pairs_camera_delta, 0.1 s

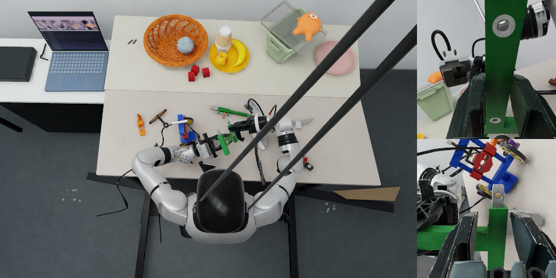R 90 -44 988, -94 14 32, 28 -26 92, 31. L 72 -2 926, 91 -35 -21, 38 91 15, 20. Camera 1046, 1 -31 -95

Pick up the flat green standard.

R: position x=+13 y=-1 z=-4 rotation rx=-0.1 ry=+0.0 rz=+0.2 grip=+1 | L: position x=+0 y=+0 z=+0 grip=-20
